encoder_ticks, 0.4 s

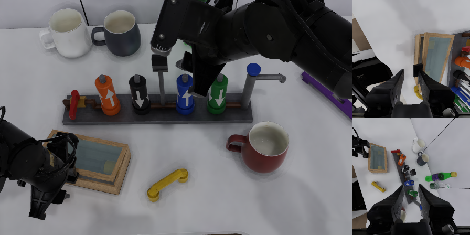R joints 41 94 -87 3 50 -42, 340 -16 295, 45 43 -78, 89 -26 37, 33. L joints -30 78 -34 5 41 -112, 201 208 92, 14 -4 -99, 97 -18 14, 34. Camera -23 -13 719, 50 3 -86, 2 -100 -2
2517,3120,1052,2081,2612,1572,33,1710,2937,1663,2104,2509,779,34

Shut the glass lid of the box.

2517,3120,1052,2081,2612,1572,34,1709,2965,1698,2117,2450,770,34
